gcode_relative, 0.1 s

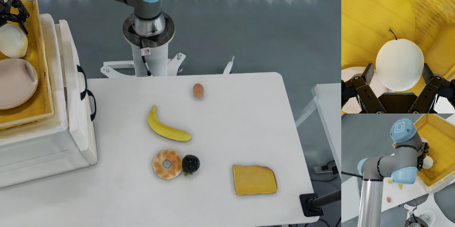R 528 -128 391, 0 0 -100, -95 30 0, 84. Camera 830 466 999, -42 -17 -89, -42 91 3

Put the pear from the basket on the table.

G91 G1 X-0.1 Y0.0 Z-1.1 A0.0 B0.0 C0.0 S84.5
